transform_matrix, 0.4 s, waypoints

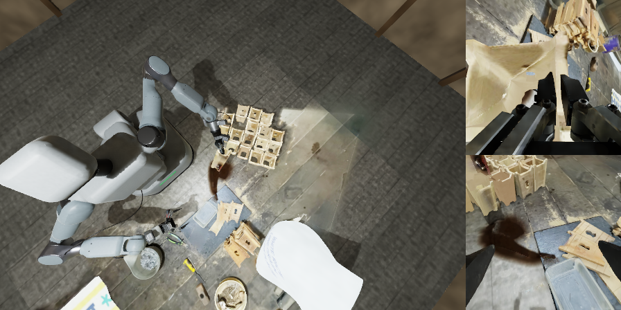R 349 -29 359, 22 85 -48, 97 -25 -2, 101. L 230 425 371, 76 -37 -53, 23 -62 75, 7. Camera 411 341 1449, -12 12 -98, 69 72 0
right matrix: 0.134 0.967 0.216 0.349 0.458 -0.254 0.852 -0.029 0.879 -0.015 -0.477 0.359; gripper: 0.101
left matrix: 0.607 0.228 0.761 0.230 0.695 -0.618 -0.368 0.425 0.387 0.752 -0.534 0.371; gripper: 0.007

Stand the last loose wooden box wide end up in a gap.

right matrix: 0.138 0.967 0.214 0.348 0.467 -0.254 0.847 -0.031 0.873 -0.017 -0.487 0.354
left matrix: 0.606 0.359 0.710 0.184 0.596 -0.796 -0.107 0.535 0.527 0.488 -0.696 0.362; gripper: 0.000
